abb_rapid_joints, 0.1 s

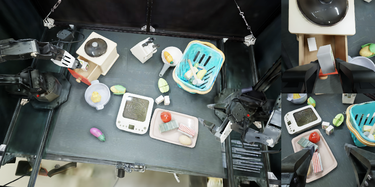R joints 74 -23 50 -55 91 124, -92 -258 192, 49 71 -50, 82 -57 -1, 60. L joints 25 -54 59 7 55 -46, 95 307 140, 29 -38 -88, -43 -87 24, 24. Camera -299 -10 877, 36 2 -93, 9 -100 2
T_ROB_R: MoveAbsJ [73.8,-23.1,50.3,-55.1,91.0,124.2], vmax, fine, tool0;
T_ROB_R: g_MoveTo 60.4;
T_ROB_L: MoveAbsJ [25.1,-54.3,59.3,7.5,55.2,-45.5], vmax, fine, tool0;
T_ROB_L: g_MoveTo 23.7;

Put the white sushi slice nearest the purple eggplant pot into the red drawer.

T_ROB_R: g_MoveTo 61.2;
T_ROB_L: MoveAbsJ [27.8,-47.1,62.5,7.3,45.0,-43.6], vmax, fine, tool0;
T_ROB_L: g_MoveTo 0.0;
